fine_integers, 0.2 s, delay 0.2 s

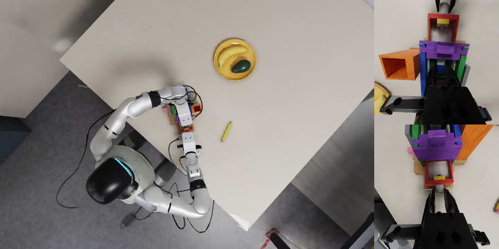R 267 -65 42, 41 58 -70, 81 -58 -1, 17. L 330 34 69, -15 -22 -96, -83 55 1, 16. Camera 266 -65 1327, 3 3 -100, 71 -70 0
26678,-6516,4162,-23263,-11879,-9648,1745,33048,3397,6949,13699,-25512,1793,1640

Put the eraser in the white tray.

26674,-6511,4149,-23249,-11891,-9648,0,33038,3446,6929,13713,-25405,1827,3140
